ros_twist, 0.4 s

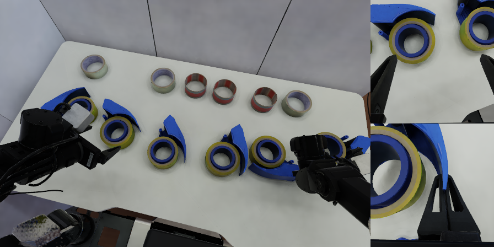R 304 -365 81, 40 -67 -62, -88 -47 -5, 4. L 224 257 174, 64 -24 -73, -35 -94 0, 97. Camera 77 8 690, 41 10 -91, 23 -97 0

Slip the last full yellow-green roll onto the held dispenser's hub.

right_twist: {linear: {x: -0.006, y: -0.036, z: -0.072}, angular: {x: 0.01, y: 0.01, z: -0.25}}
right_gripper: {position: 0.000}
left_twist: {linear: {x: -0.030, y: 0.130, z: -0.028}, angular: {x: 0.00, y: -0.02, z: 0.63}}
left_gripper: {position: 0.097}
